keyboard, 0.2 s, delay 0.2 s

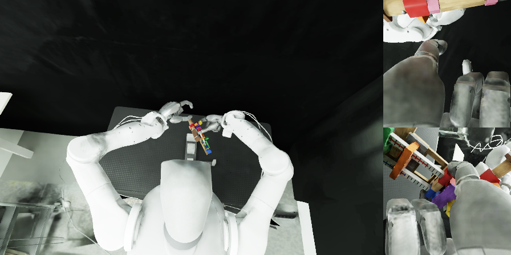R 65 964 437, -76 44 -48, 12 -64 -76, 50, tips -48 -67 200, -45 -128 199, -21 -77 97, -3 -80 91, 17 -87 79. L 13 856 495, 87 48 8, 4 -23 97, 40, tips -46 77 197, -44 123 196, -20 80 100, 0 82 91, 19 85 84. Camera 1242, 2 90 43, 100 -2 0

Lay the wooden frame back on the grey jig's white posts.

R> a5 f9 s6 i11 q11 l3 x45 L> z2
